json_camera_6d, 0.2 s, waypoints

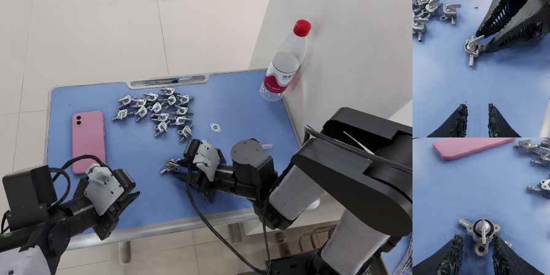R -59 71 647, -89 -12 44, 34 -82 47, 27. L -150 109 581, 58 -20 79, 65 70 -30, 20. Camera 634, 9 -45 -89
{"right": {"position": [-0.059, 0.071, 0.647], "rotation": [-0.300, -0.564, -0.769, 0.341, -0.816, 0.466], "gripper": 0.027}, "left": {"position": [-0.150, 0.109, 0.581], "rotation": [0.492, -0.684, -0.539, 0.647, 0.701, -0.299], "gripper": 0.020}}

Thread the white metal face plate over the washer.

{"right": {"position": [-0.028, 0.064, 0.634], "rotation": [-0.359, -0.640, -0.680, 0.454, -0.756, 0.472], "gripper": 0.027}, "left": {"position": [-0.150, 0.110, 0.581], "rotation": [0.492, -0.684, -0.539, 0.647, 0.701, -0.300], "gripper": 0.020}}
